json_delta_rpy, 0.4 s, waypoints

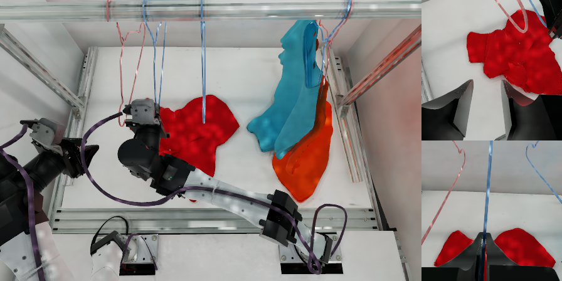R 368 174 314, 100 -2 -2, -2 -100 4, 4. L 259 335 325, 83 -40 -38, -43 -90 1, 36. Camera 58 37 900, 35 -2 -94, -1 -100 1

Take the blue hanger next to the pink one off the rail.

{"right": {"position": {"x": -16.7, "y": 1.9, "z": 34.3}, "rotation": {"roll": 0.2, "pitch": -5.0, "yaw": -1.0}, "grip": 0.00}, "left": {"position": {"x": 0.0, "y": -0.2, "z": 0.1}}}
